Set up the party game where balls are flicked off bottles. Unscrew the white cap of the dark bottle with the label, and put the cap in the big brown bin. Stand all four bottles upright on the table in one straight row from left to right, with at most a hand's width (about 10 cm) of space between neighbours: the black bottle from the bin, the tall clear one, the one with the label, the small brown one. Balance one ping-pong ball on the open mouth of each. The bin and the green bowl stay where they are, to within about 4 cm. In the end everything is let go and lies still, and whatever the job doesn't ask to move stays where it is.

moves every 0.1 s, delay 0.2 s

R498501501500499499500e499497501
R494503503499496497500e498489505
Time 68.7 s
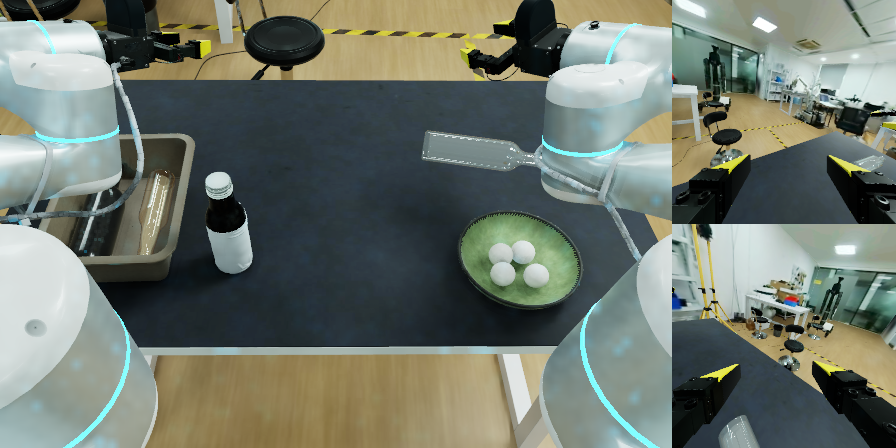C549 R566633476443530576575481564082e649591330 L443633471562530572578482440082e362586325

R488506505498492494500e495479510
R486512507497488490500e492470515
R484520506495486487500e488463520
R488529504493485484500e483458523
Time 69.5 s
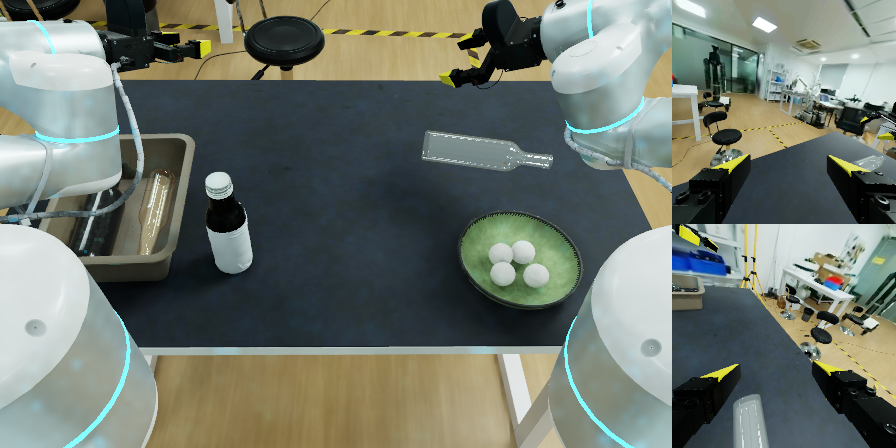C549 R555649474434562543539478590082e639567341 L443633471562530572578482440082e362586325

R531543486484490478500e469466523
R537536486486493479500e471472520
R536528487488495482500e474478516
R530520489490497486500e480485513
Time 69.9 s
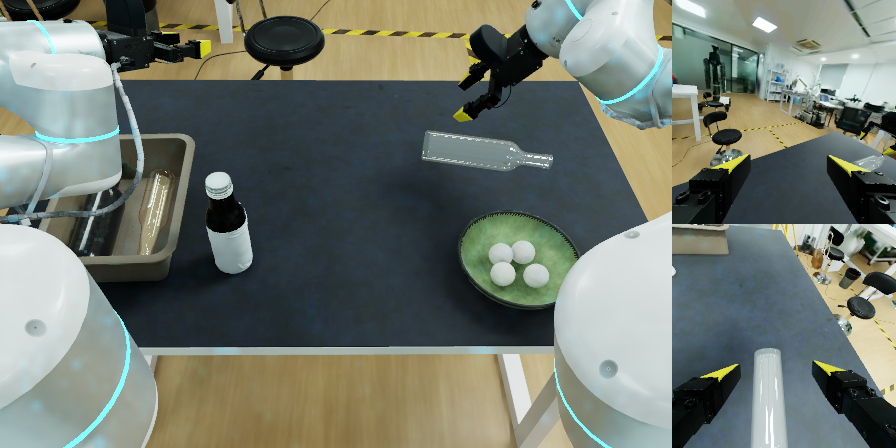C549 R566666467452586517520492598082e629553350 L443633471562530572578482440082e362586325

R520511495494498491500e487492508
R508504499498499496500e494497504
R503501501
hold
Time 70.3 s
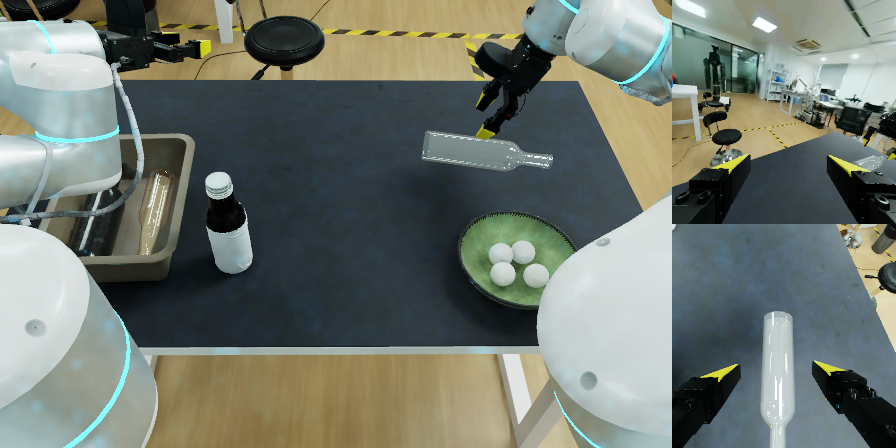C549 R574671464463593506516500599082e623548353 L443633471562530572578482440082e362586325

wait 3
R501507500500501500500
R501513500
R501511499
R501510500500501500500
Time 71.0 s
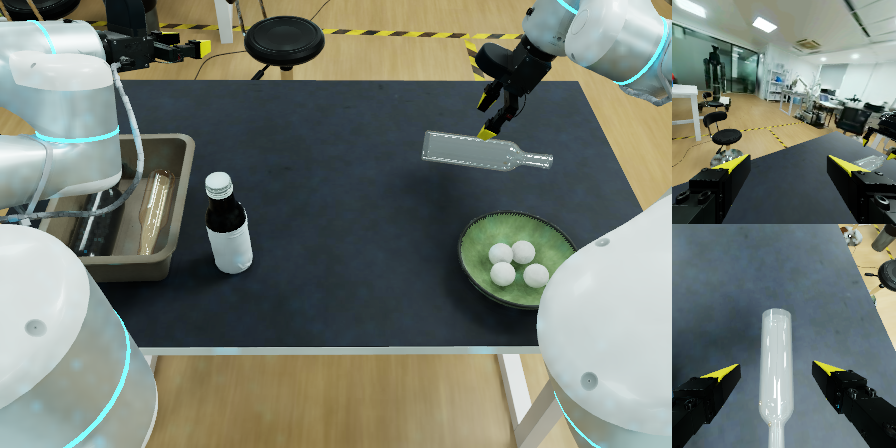C549 R574674464463593507517500599082e623549354 L443633471562530572578482440082e362586325

R501512502500502500500
R500510500
R500511500
R500512501
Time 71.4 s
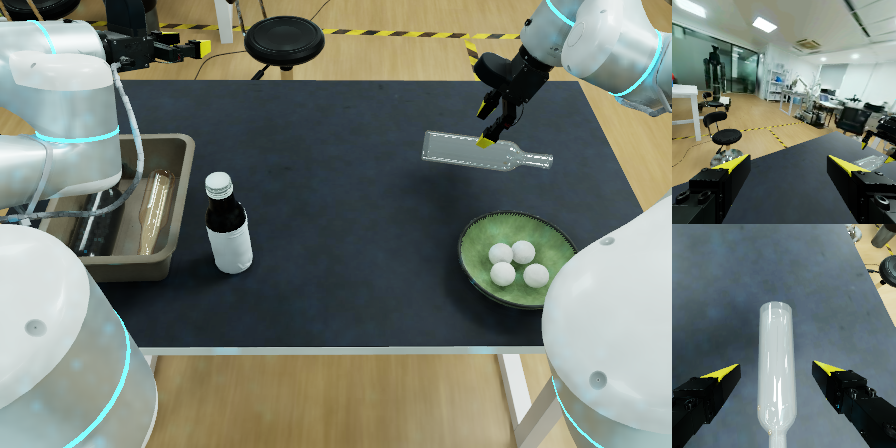C549 R574678463464593507518500598082e623552355 L443633471562530572578482440082e362586325

R500510500
R500510500
R500512502
R500510500
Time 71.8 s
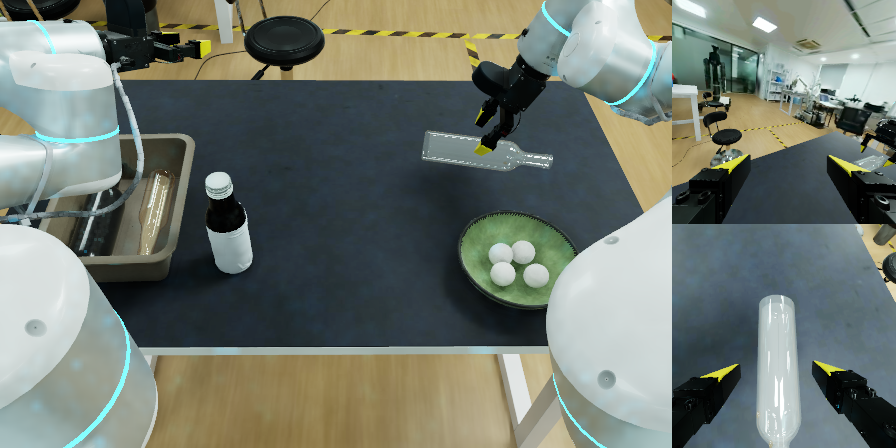C549 R575682464464593507519500598082e623554357 L443633471562530572578482440082e362586325

R499510500
R500512501
R499510500
R500510500
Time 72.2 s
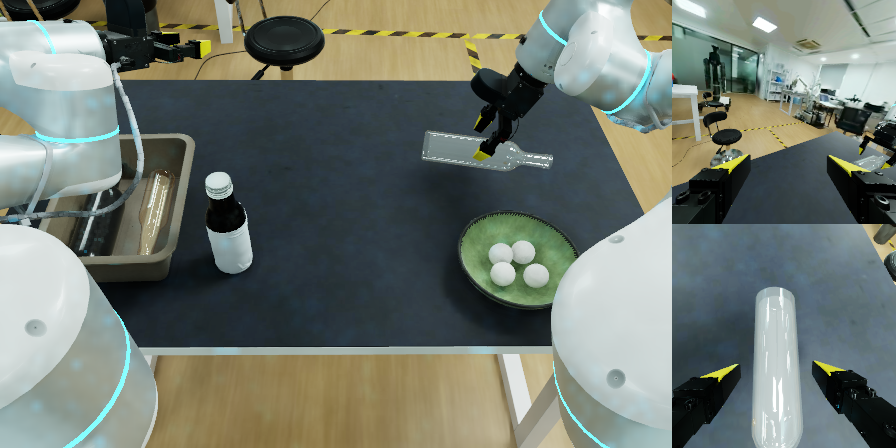C549 R575686464464593507519500598082e623557358 L443633471562530572578482440082e362586325

R500512502
R500510501
R499506500
R500505501
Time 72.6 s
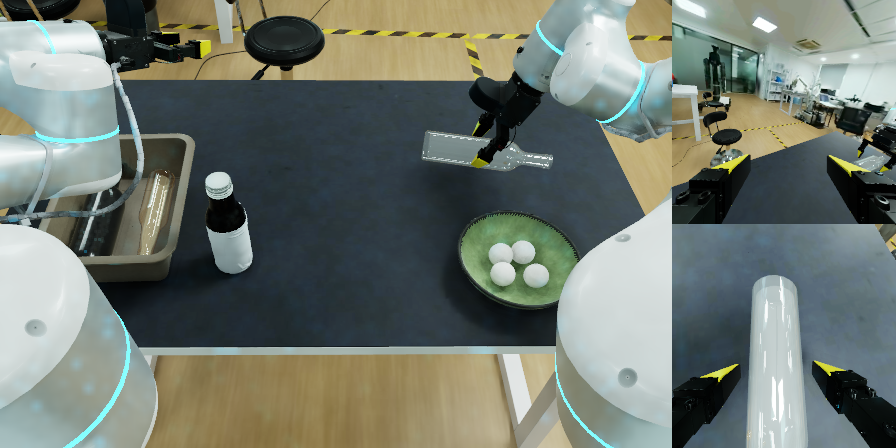C549 R575691463464593507519500598082e623559359 L443633471562530572578482440082e362586325

R500503501500501500460
R500501501500501500460
R499500502501500500460
R500500501501500500460
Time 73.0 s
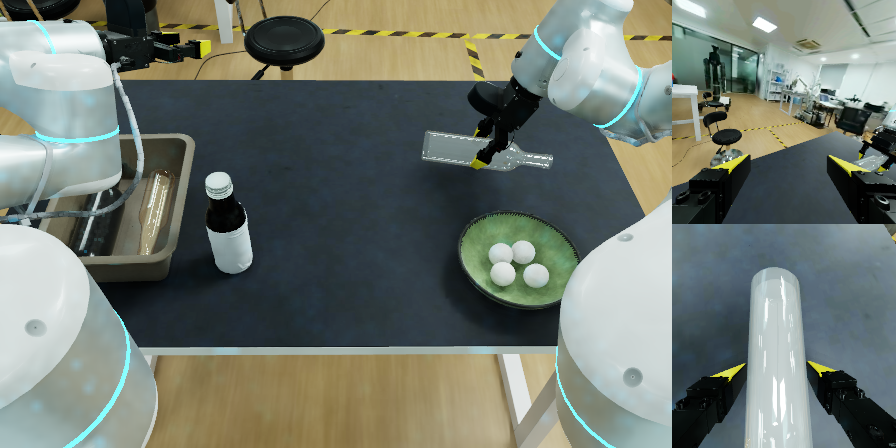C549 R575692463464593507519500598061e623560360 L443633471562530572578482440082e362586325

R499499500500500501460
R499499500500500501460
R500494501
R500488501
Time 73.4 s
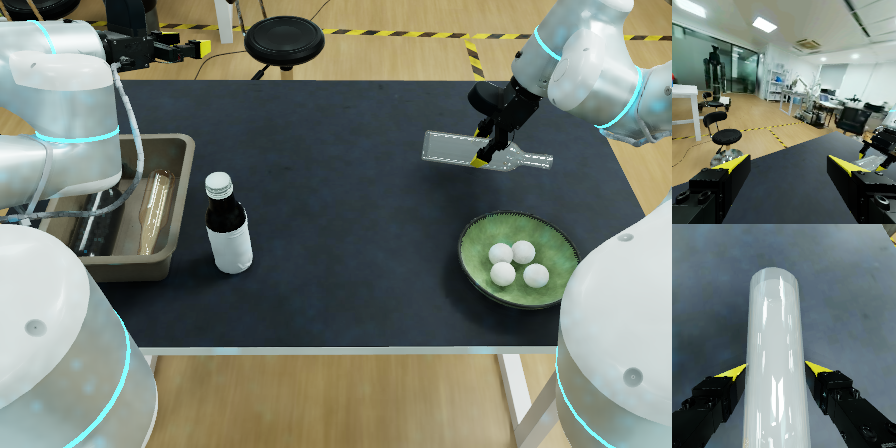C549 R575692464464593507519500598061e623560359 L443633471562530572578482440082e362586325

R500488501
R499487502
R499486500
R499489502
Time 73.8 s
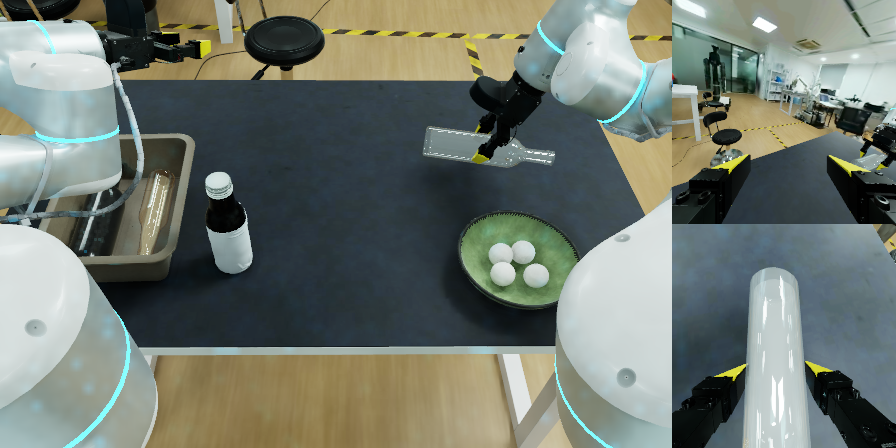C549 R575688463463593507519500598061e623558358 L443633471562530572578482440082e362586325

R500488502
R499486501
R500488502
R499487502
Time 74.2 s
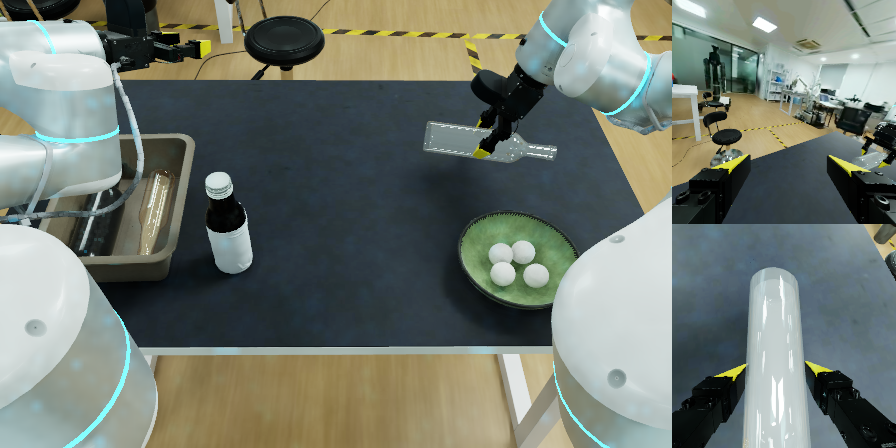C549 R575684463463593507519500598061e623555357 L443633471562530572578482440082e362586325

R499486500
R499488501
R500494501
R500498501
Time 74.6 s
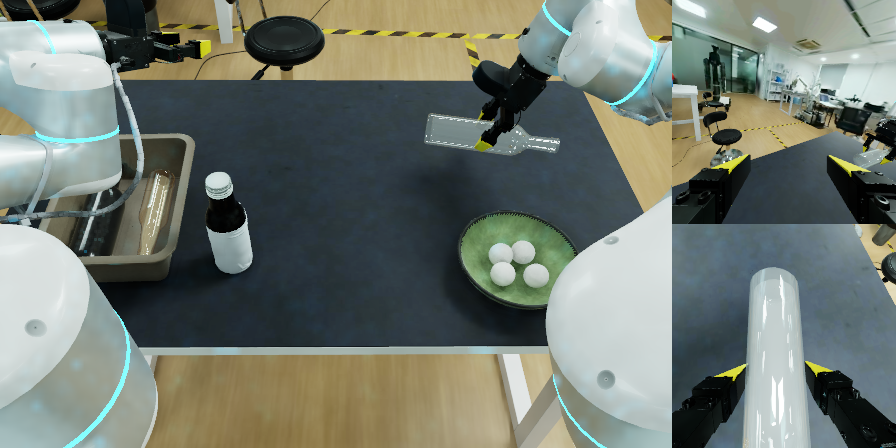C549 R575680464463593507519500598061e623553356 L443633471562530572578482440082e362586325

R500498501
R500498501
R500498501
hold
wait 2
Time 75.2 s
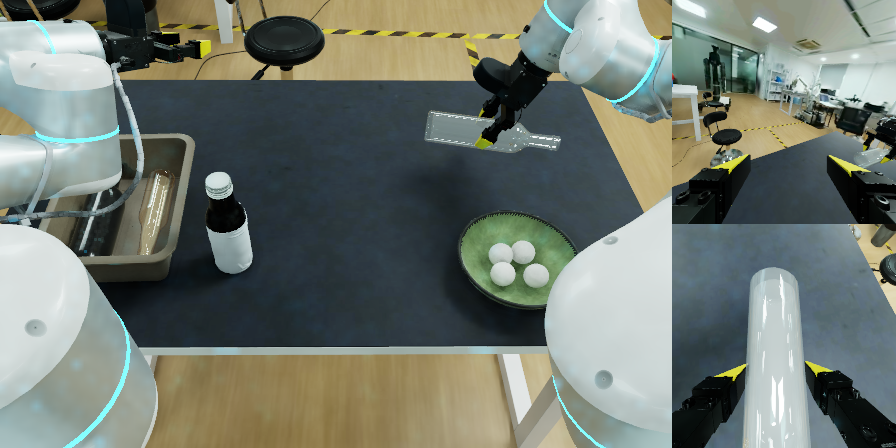C549 R575679464463593507519500598061e623553356 L443633471562530572578482440082e362586325

hold
R499500500e499500500
R495499500499503502490e500500500
R490498500498507504490e501502500
R484497499497510506490e503503499
R479496499496513508490e504505499
R476495499495515510490e505505498
R473494498494517512490e505506498
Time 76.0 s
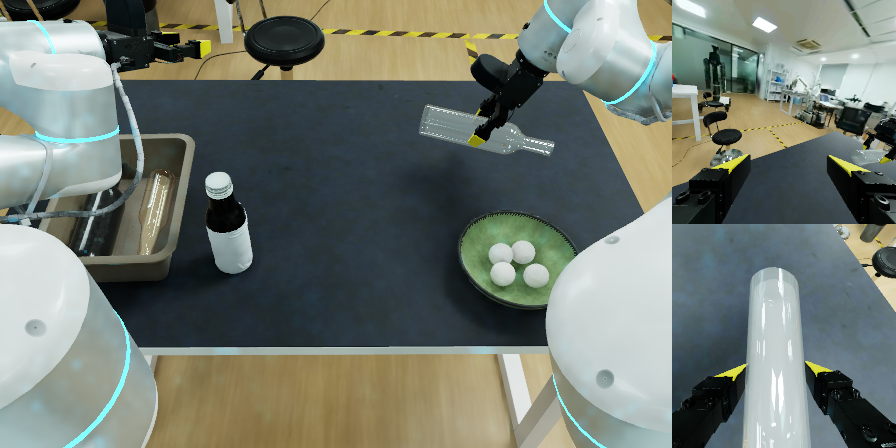C549 R570678464457590509534507594061e624554355 L443633471562530572578482440082e362586325

R471493497492520513490e506507498
R470492495489521514490e507508497
R468490495488522515490e507509497
R469489497486524516490e507509497
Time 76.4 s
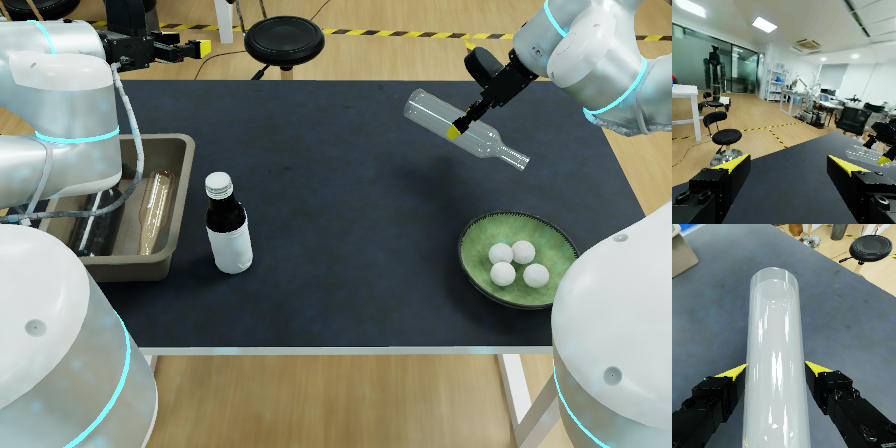C549 R559675463445582513558526578061e626556355 L443633471562530572578482440082e362586325

R468489494484525517490e507510497
R469489494482525518490e507511497
R468489492480525518490e508511497
R470489493478525518490e507512497
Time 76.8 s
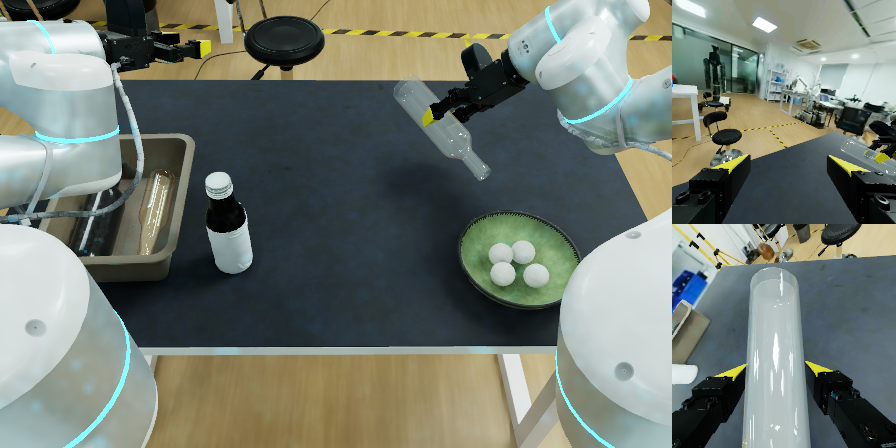C549 R547670463432571519571557541061e629560353 L443633471562530572578482440082e362586325

R471489492477524519490e507512496
R474490491476524519490e508512496
R475491489474523519490e507512496
R475492488473522519490e507513496
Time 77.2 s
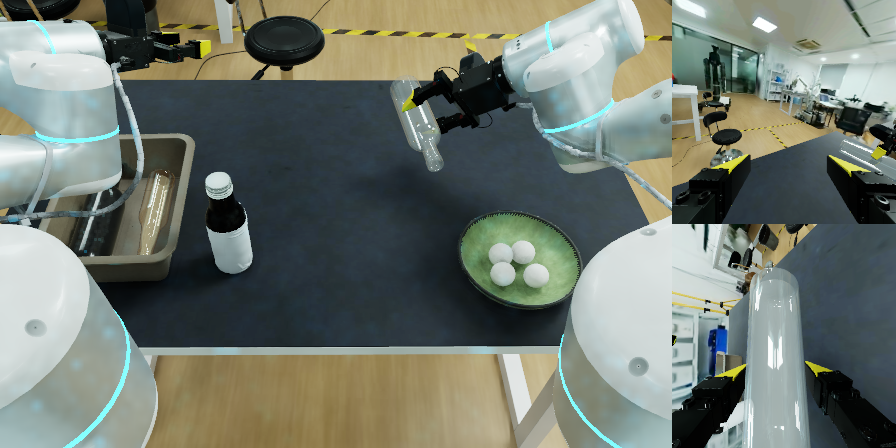C549 R537666461423559525558581489061e632565352 L443633471562530572578482440082e362586325

R477494488473521518490e507513497
R478495487472519517490e506513497
R479496486472518517490e506512497
R481497486473517516490e505512497
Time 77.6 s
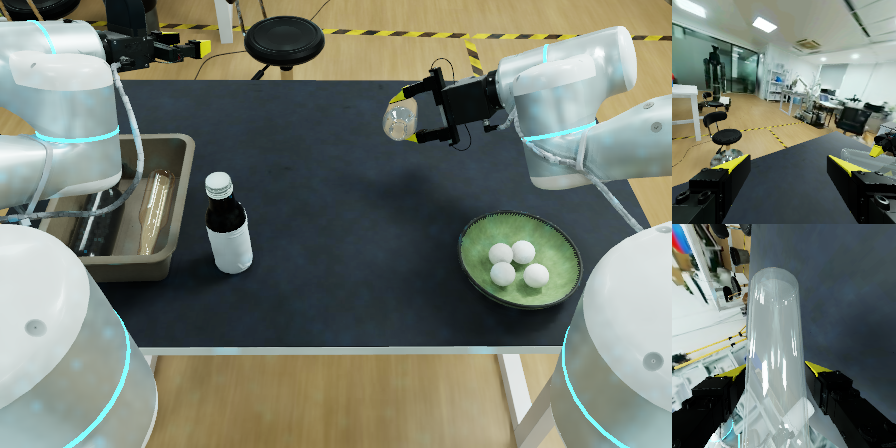C549 R529663457418549530524576440061e634570351 L443633471562530572578482440082e362586325

R481498484473515515490e505512497
R482499484475513514490e505511497
R484500485476512513490e504510497
R485501485477510512490e504510497
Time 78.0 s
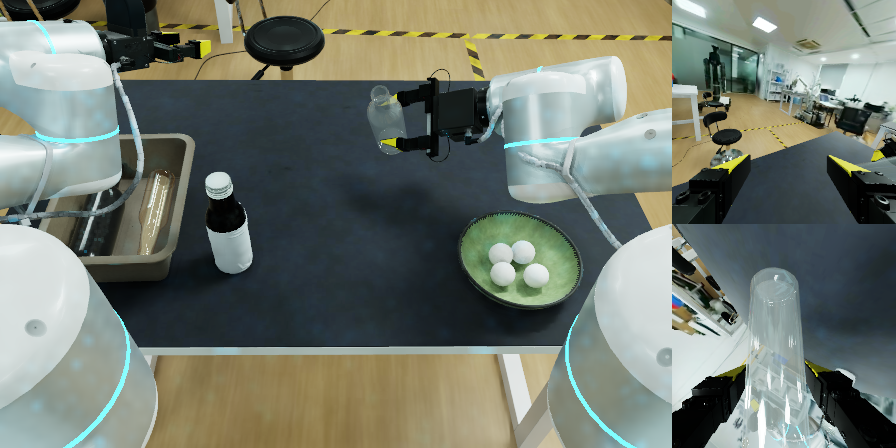C549 R523663453415543532490547412061e636574349 L443633471562530572578482440082e362586325

R486501485480509511490e503509498
R489502487483508509490e503507498
R489500487485506508490e502506498
R490499490488504506490e502506499
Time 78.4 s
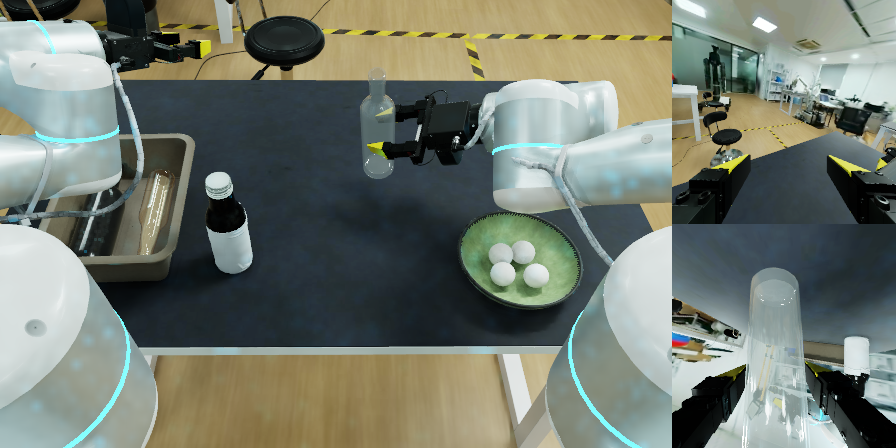C549 R519664448414539532471515405061e637577348 L443633471562530572578482440082e362586325

R493500492491503504490e501505499
R496501495496501502490e501503500
R497501497e500501500
R498501498
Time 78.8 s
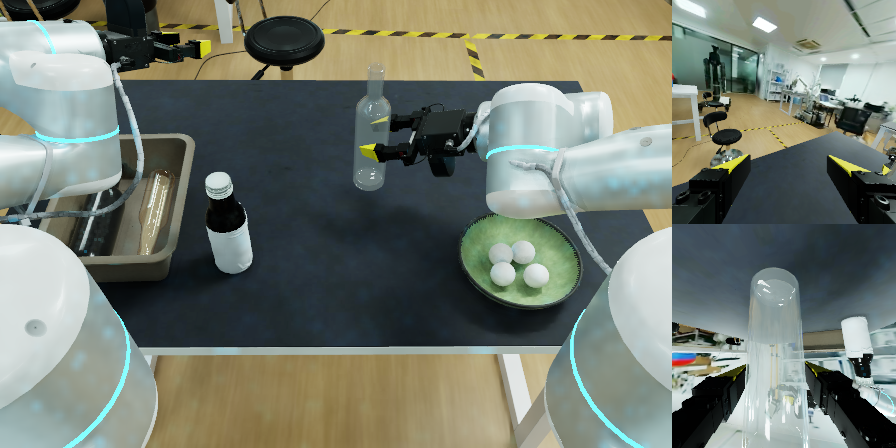C549 R516664445413538532466501406061e638579348 L443633471562530572578482440082e362586325

R499501498
R498501498
R498501498
R499501499
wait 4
R500504500
R500509500
R500511500
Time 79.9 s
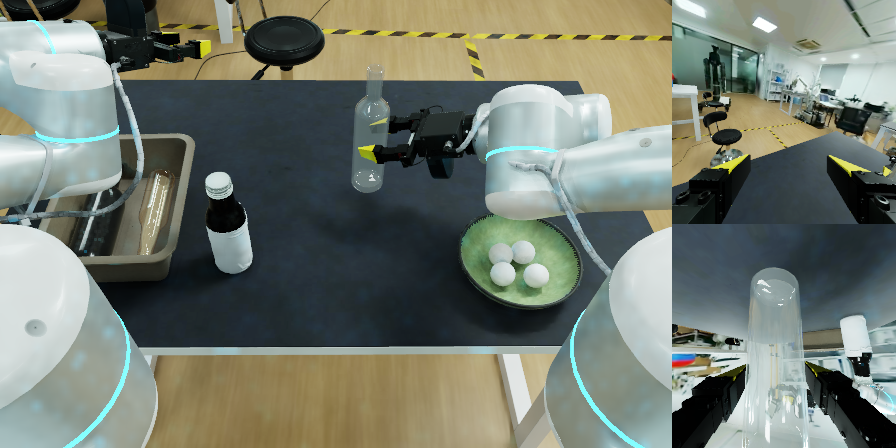C549 R516665445413537531466501406061e638580348 L443633471562530572578482440082e362586325

R500511500499501500490
R500509500
R500508500
R501505501500500500522
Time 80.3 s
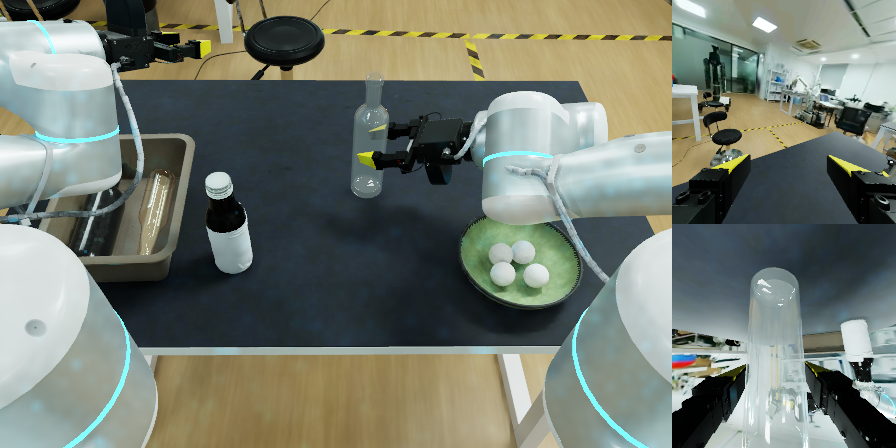C549 R516669444413537532466500406061e638582349 L443633471562530572578482440082e362586325

R501502501500500500522
R500500500500500500517
hold
hold
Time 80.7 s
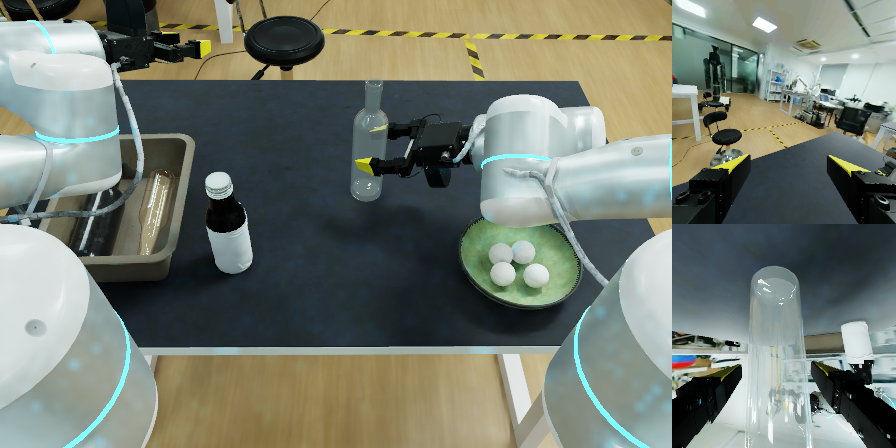C549 R516670445413537532466500406081e638583349 L443633471562530572578482440082e362586325

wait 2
R505500498
R510499497
R513500497
R512500497
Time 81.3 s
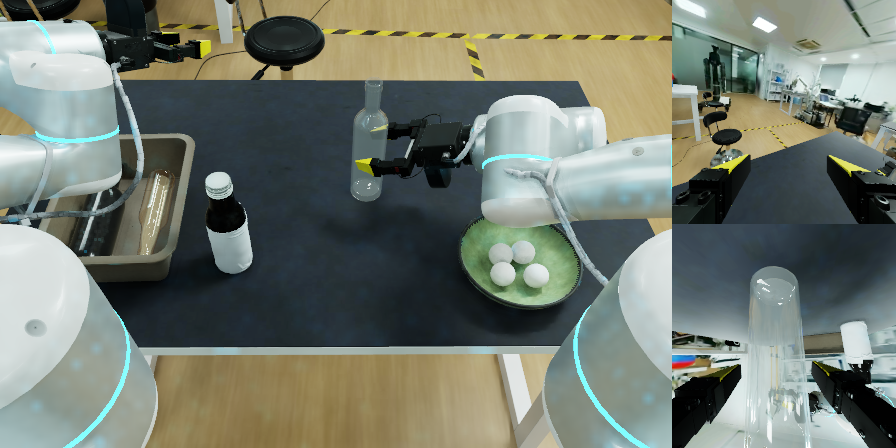C549 R517669444413537531466500406081e638582348 L443633471562530572578482440082e362586325

R510500496
R509500496
R509500497
R507500498
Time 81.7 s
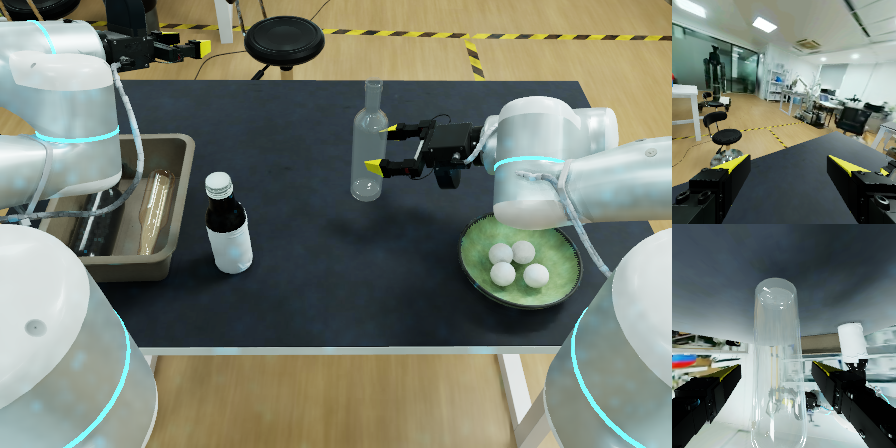C549 R521669443413537532466500406081e640580346 L443633471562530572578482440082e362586325

R508496497
R508491496
R509487497
R508486498
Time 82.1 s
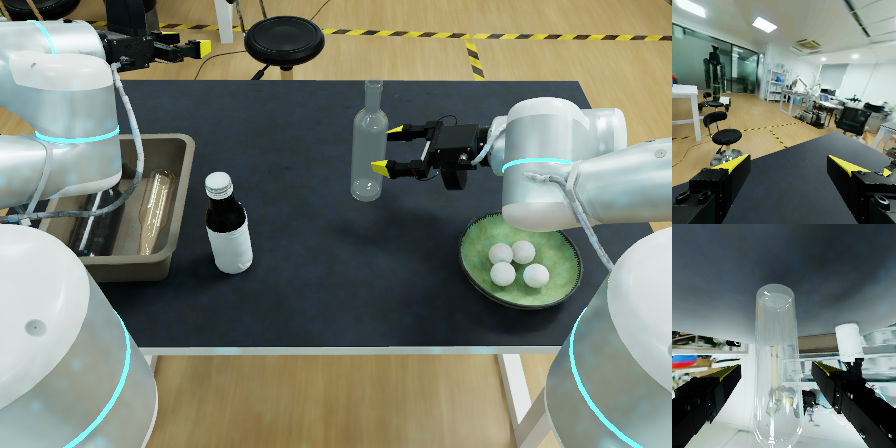C549 R523668442413537531466500406081e640577344 L443633471562530572578482440082e362586325

R505492499
R502497500
hold
hold
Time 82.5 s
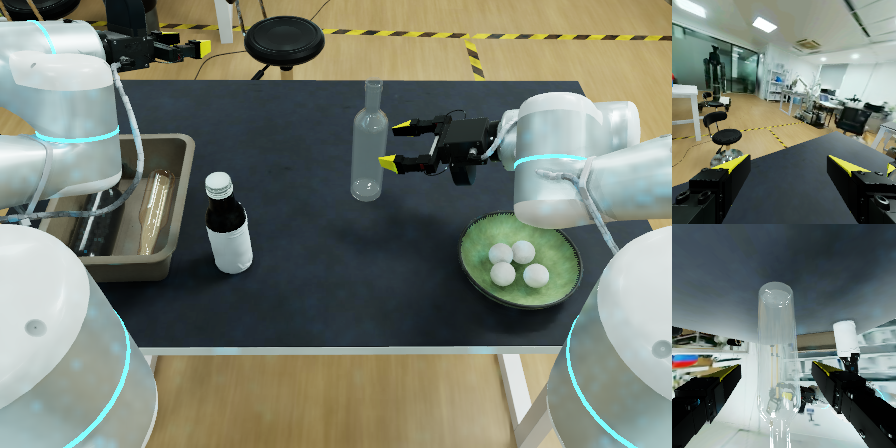C549 R525665441413537532466500406081e642574341 L443633471562530572578482440082e362586325

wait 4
R503501496498500499500e502499497
R509503484495501498500e507498487
R517507469491503497500e514498474
R521509458488504497500e518498465
R520507456489504498500e517498462
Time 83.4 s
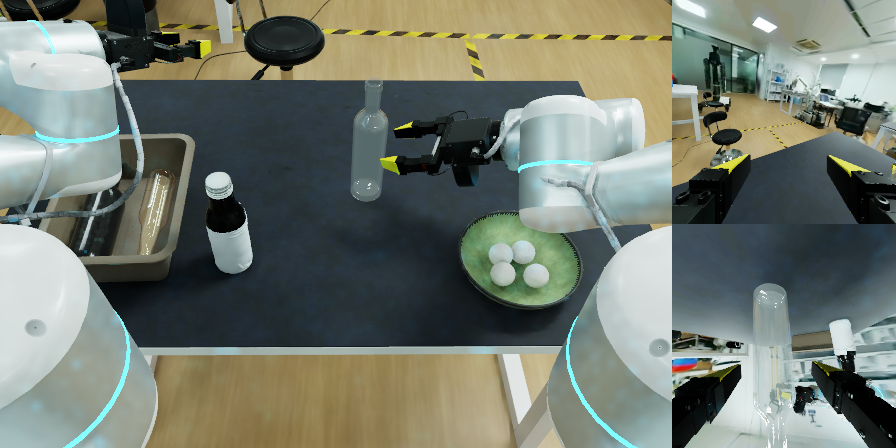C549 R528665436414541530464494407081e644574336 L443633471562530572578482440082e362586325

R517505462491504498500e514498466
R511502474494503498500e509499476
R506502488497502499500e504500489
R503502496
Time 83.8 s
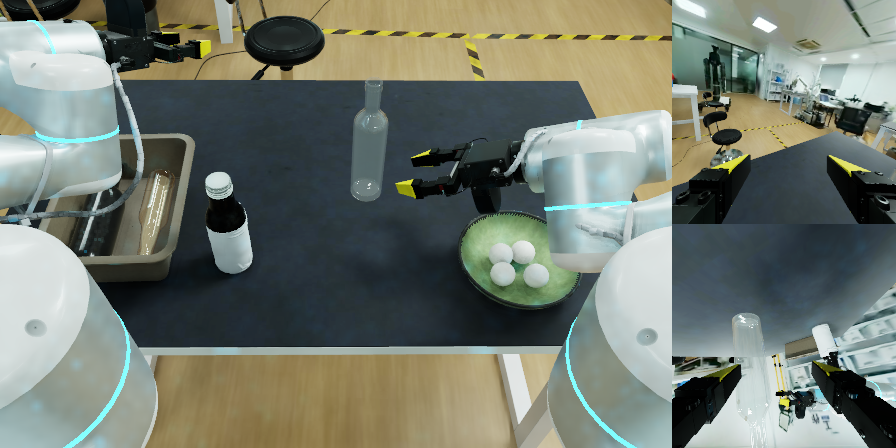C549 R533665421416547528460483410081e649573326 L443633471562530572578482440082e362586325

R502502499
R501502499
R501502500
R501502500
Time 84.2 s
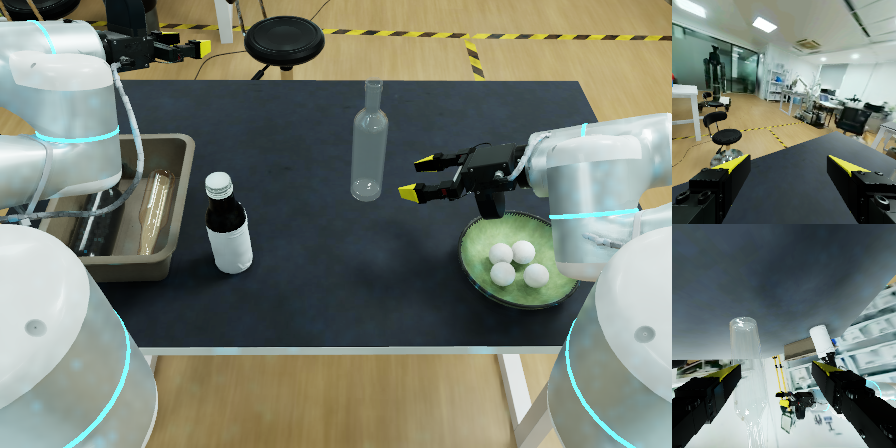C549 R534666420417548529459482411081e649573324 L443633471562530572578482440082e362586325

R501502500
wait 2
R489505497501497500500e499508507
R458516488502490501500e494528525
R420525475505482502500e485550546
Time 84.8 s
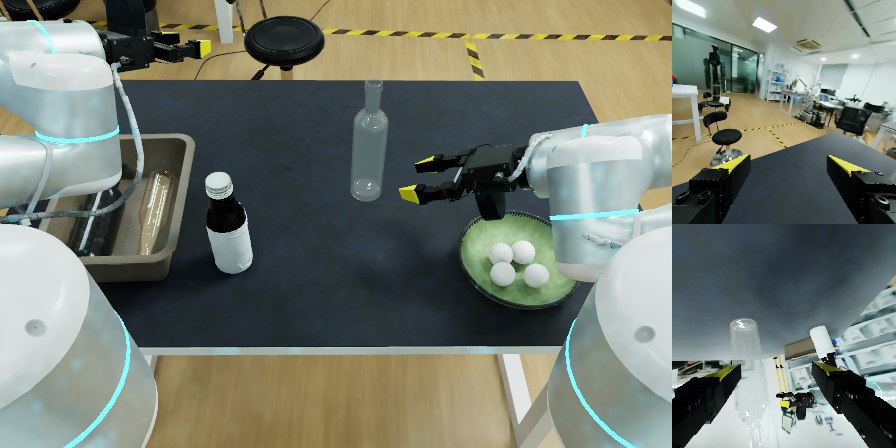C549 R533667420417548528460483410081e648577327 L443633471562530572578482440082e362586325

R393525463508476502500e473562560
R386515457510475502500e463559562
R402505460511478502500e461546554
R436501472508485501500e471527535
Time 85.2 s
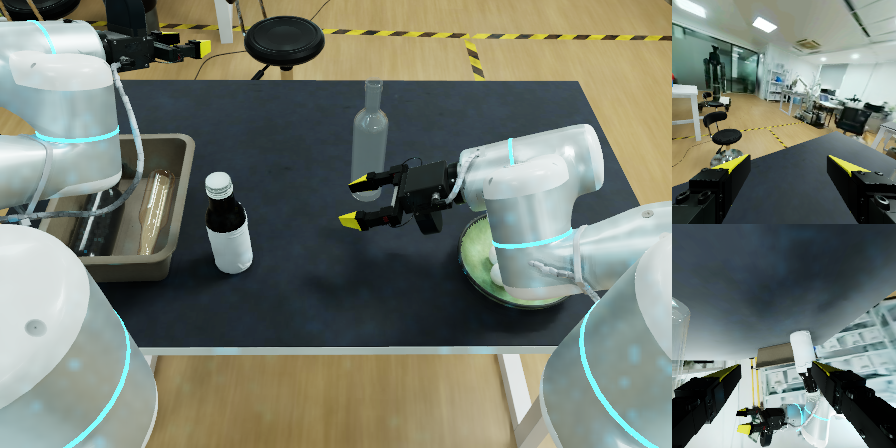C549 R495674408410543508487493401081e642594342 L443633471562530572578482440082e362586325

R474502488504494500500e486510516
R495504498
hold
hold
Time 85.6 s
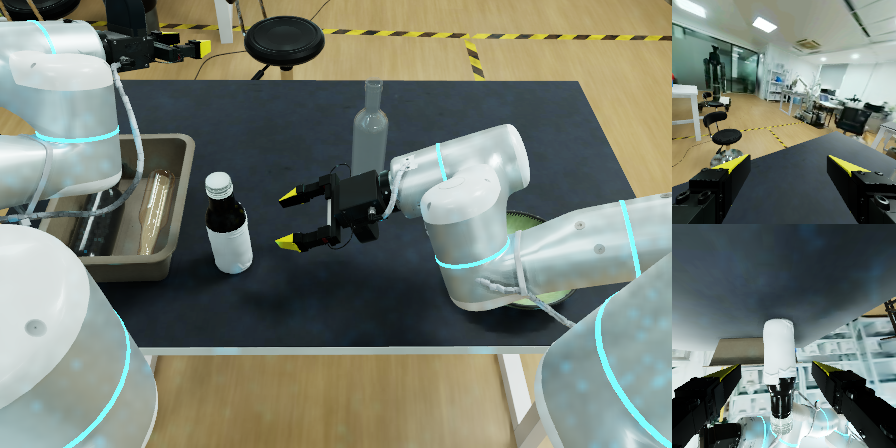C549 R480674402409542500500500400081e634603353 L443633471562530572578482440082e362586325

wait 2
R494502499
R489505498
R491504498
R492505498
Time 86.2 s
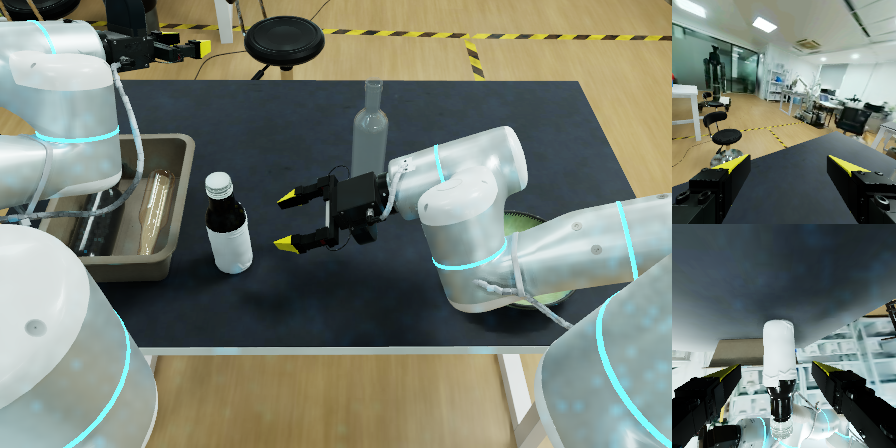C549 R477675401409542500500500400081e632605354 L443633471562530572578482440082e362586325

R490507499
R492505498e492500509
R492505498e491499509
R488504496
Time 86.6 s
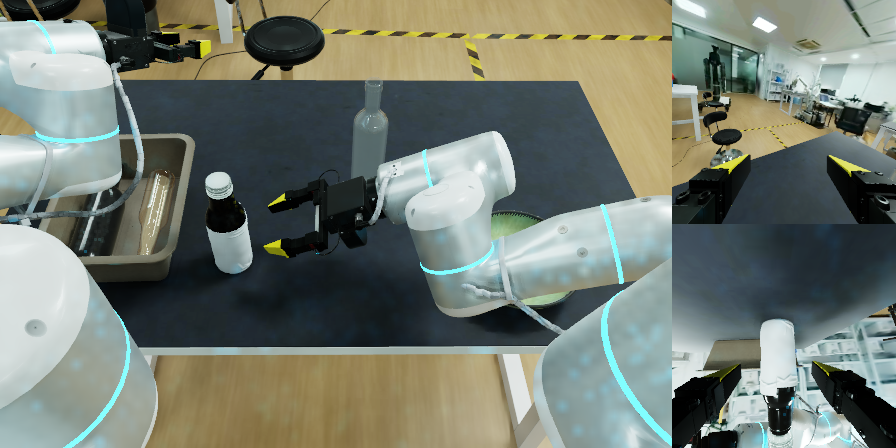C549 R474677401409542500500501400081e630607357 L443633471562530572578482440082e362586325

R489502496
R491504498
R489504500
R491502499
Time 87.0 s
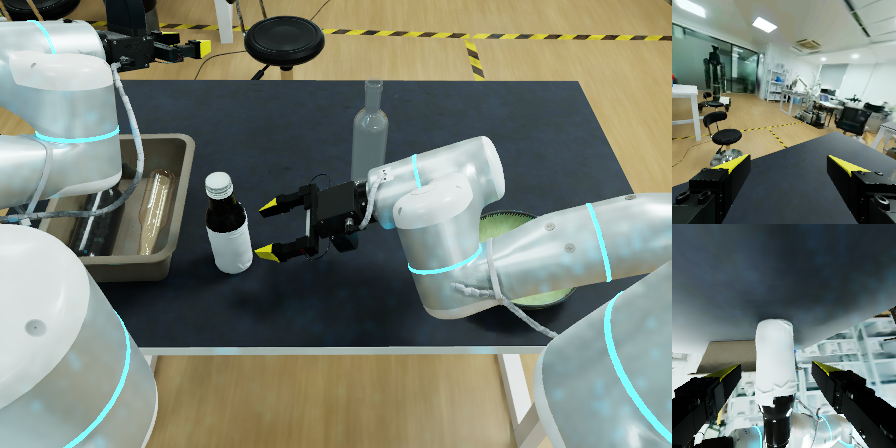C549 R470678400409542500500500400081e627609360 L443633471562530572578482440082e362586325

R490501499
R488502501
R490500500
R491501500
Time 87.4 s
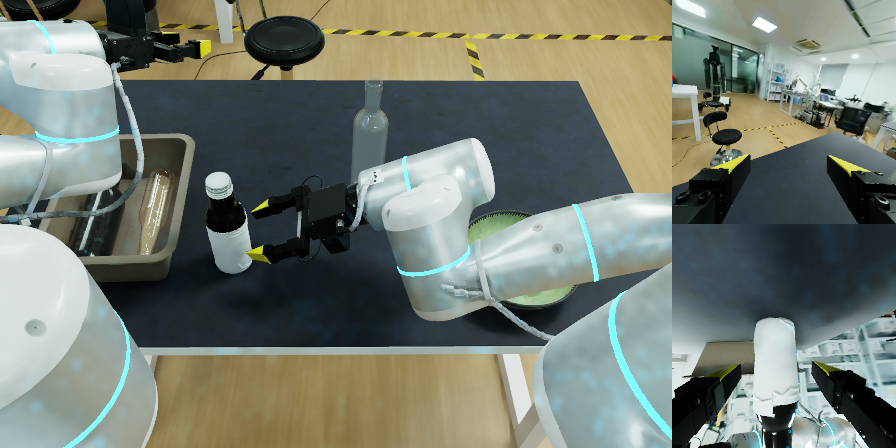C549 R466679400409542500500501400081e623611362 L443633471562530572578482440082e362586325

R489502501
R491500500
R490500499
R489501500
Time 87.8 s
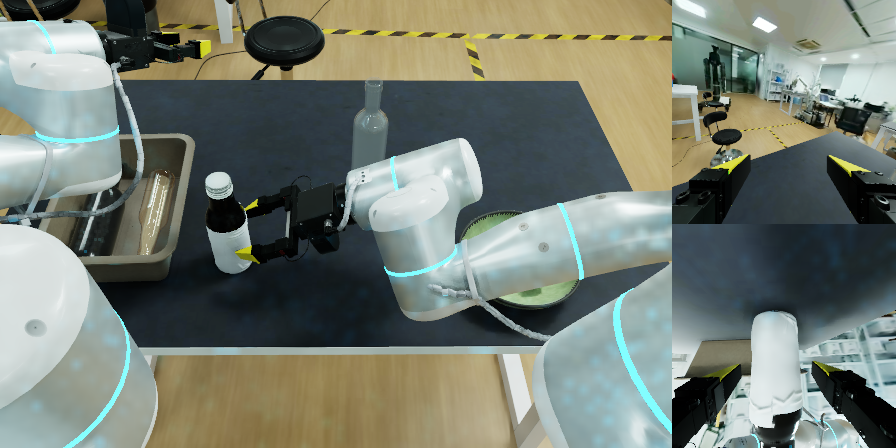C549 R462678400409542500500501400081e620613365 L443633471562530572578482440082e362586325

R490500500
R492501500
R492502501
R491501500
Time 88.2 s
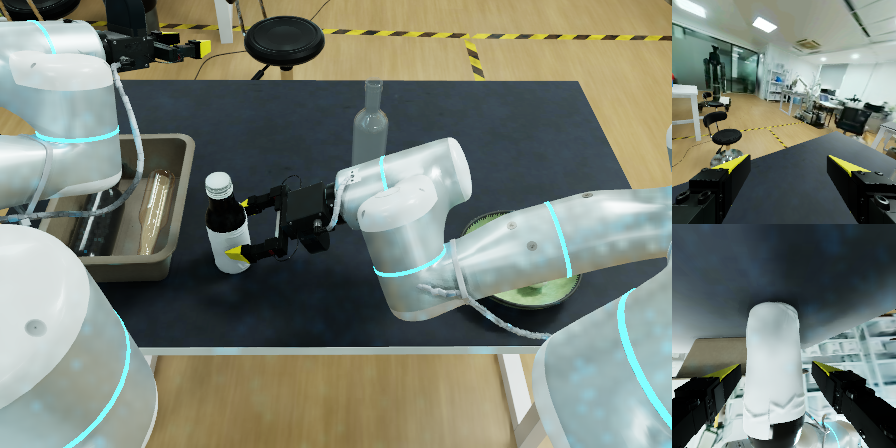C549 R458679400409542500500501400081e617614367 L443633471562530572578482440082e362586325

R493500500
R495500500
R495501501
R497501501500500500460
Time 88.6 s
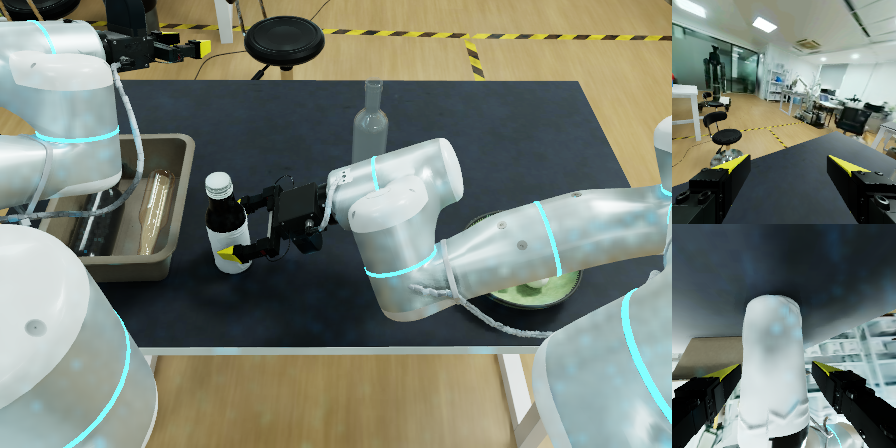C549 R455679400409542500500501400081e615615368 L443633471562530572578482440082e362586325

R499501501500500500460
R501501501500500500460
R501501500499500500460
R501501500499500500460
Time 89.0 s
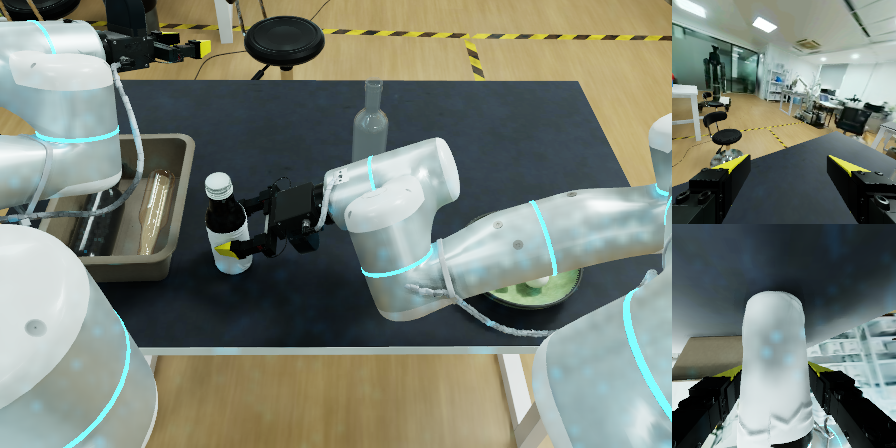C549 R454679400409542500500501400064e614615369 L443633471562530572578482440082e362586325

R501501500500500500460
R500495500
R500489500
R500489500
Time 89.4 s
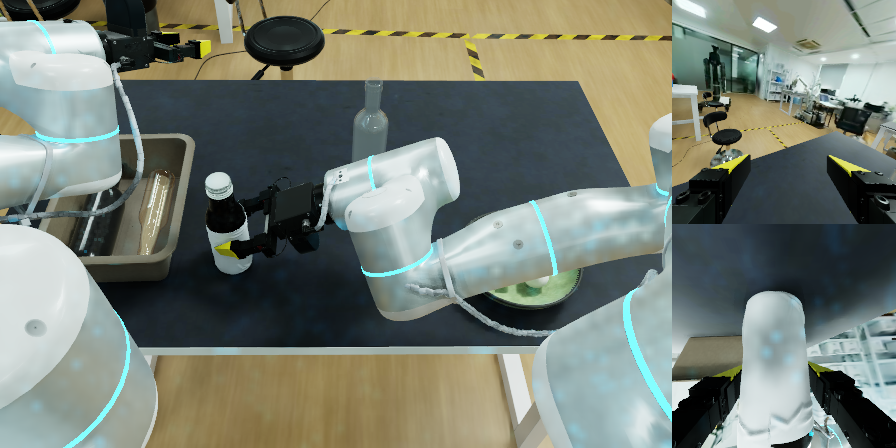C549 R455679400409542500500500400064e614614369 L443633471562530572578482440082e362586325

R497484500
R497481500e499485505
R496484500e498488505
R493485498
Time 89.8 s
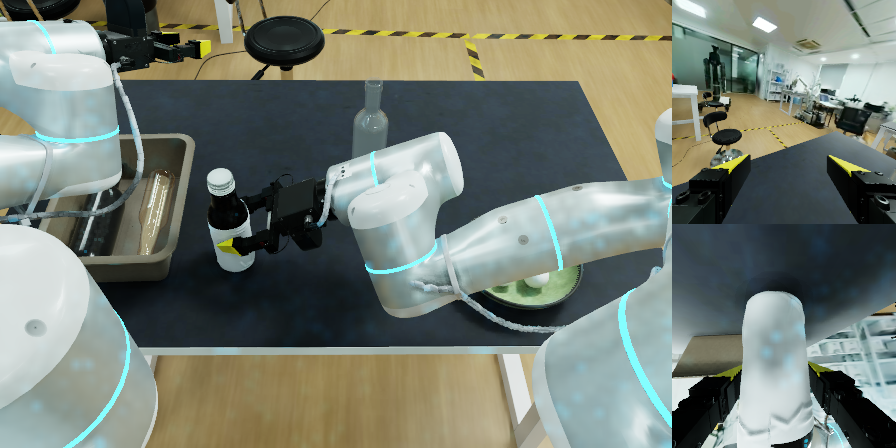C549 R456676401410543500500500400064e615612369 L443633471562530572578482440082e362586325

R495491499
R498496500
R498495500
R498496500
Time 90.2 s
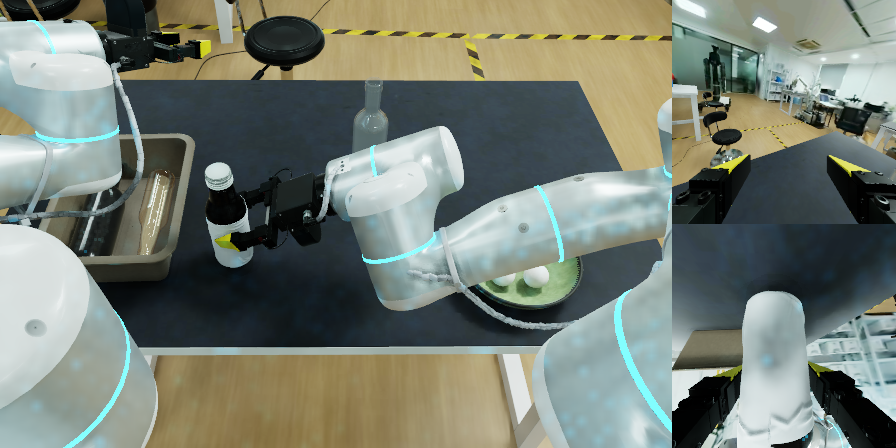C549 R455674400409542500500500400064e614609370 L443633471562530572578482440082e362586325

R498498500
hold
hold
hold
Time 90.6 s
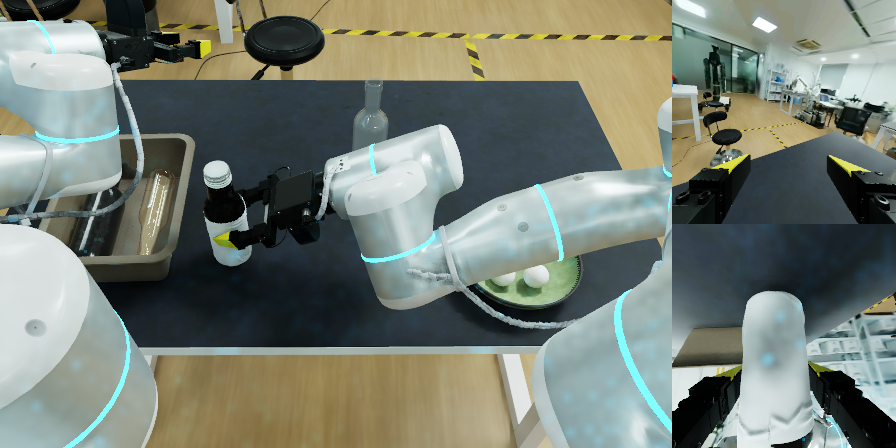C549 R454673400409542500500500400064e615609370 L443633471562530572578482440082e362586325

hold
R507501502499501500490e506498496
R525504508496503501490e521496485
R550504517492505503490e540491469
R575501528491509503490e555482453
R595492538493513502490e562472440
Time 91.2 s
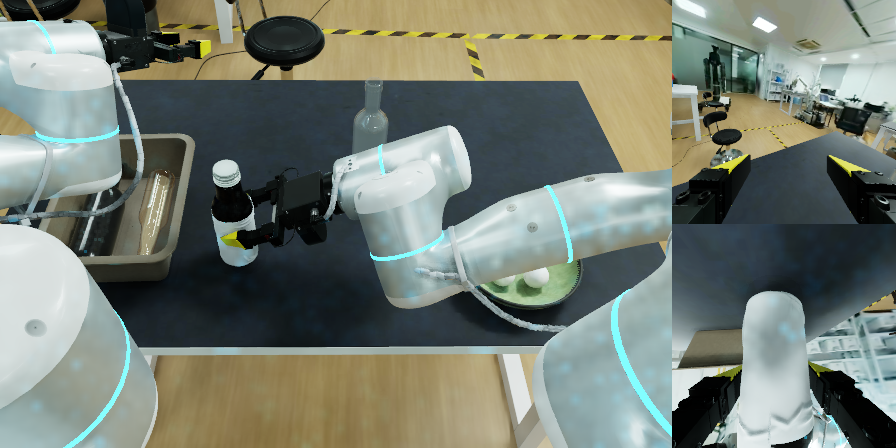C549 R463673401408540498499494400064e622606363 L443633471562530572578482440082e362586325

R603478540496513503490e560462431
R604465538499512503490e552455427
R596458534501511501490e540454431
R577459525503509500490e527460442
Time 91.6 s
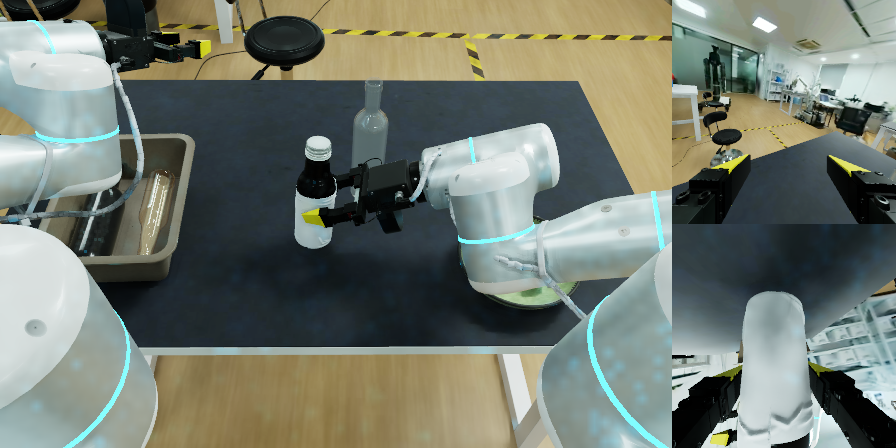C549 R500667413407537508486486402064e642594342 L443633471562530572578482440082e362586325

R549470515503506500490e515474462
R521485506501503500490e506489483
R504494501
R499497499
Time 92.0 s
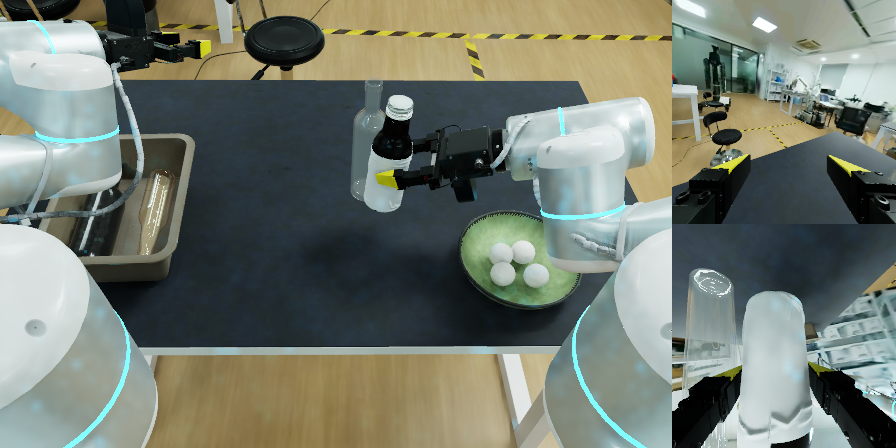C549 R522656420409537517477489403064e650582325 L443633471562530572578482440082e362586325

hold
hold
R508505509501501500490e500502501
R526519529503503498490e499506505
R549535551504507495490e497509509
